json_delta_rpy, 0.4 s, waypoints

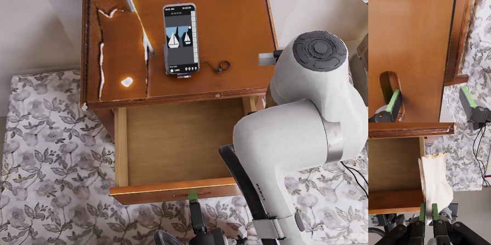R 413 -181 567, 3 -1 -100, 6 -100 1, 9. L 305 0 301, 94 19 -28, -27 -8 -96, 86. Camera 147 -17 1348, 34 4 -94, -1 -100 -4

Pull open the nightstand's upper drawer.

{"right": {"position": {"x": -5.0, "y": 35.9, "z": 3.7}, "rotation": {"roll": 0.0, "pitch": 1.6, "yaw": -0.9}, "grip": 0.00}, "left": {"position": {"x": -22.1, "y": 4.5, "z": -13.1}, "rotation": {"roll": 0.7, "pitch": 4.2, "yaw": -0.9}}}
